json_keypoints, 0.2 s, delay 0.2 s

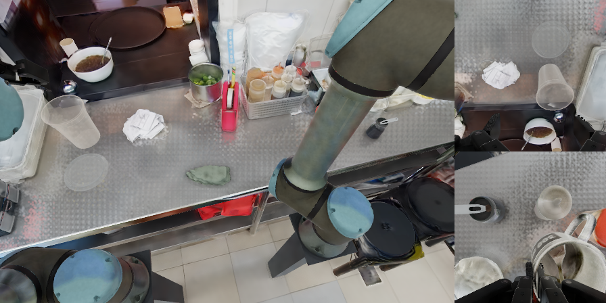R 431 -641 153, 0 0 -100, 32 95 0, 6. L 376 367 431, 49 -1 -87, 2 100 -1, 88. Camera -123 32 808, 52 -13 -84, -24 -97 0
{"right": {"points": [430.9, -641.4, 272.6, 426.6, -653.8, 152.6, 435.0, -629.0, 152.6]}, "left": {"points": [317.1, 368.5, 535.7, 376.8, 420.5, 430.7, 374.7, 312.9, 431.3]}}

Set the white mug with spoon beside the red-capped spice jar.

{"right": {"points": [430.6, -641.4, 247.0, 427.3, -650.9, 127.0, 433.8, -631.7, 127.0]}}
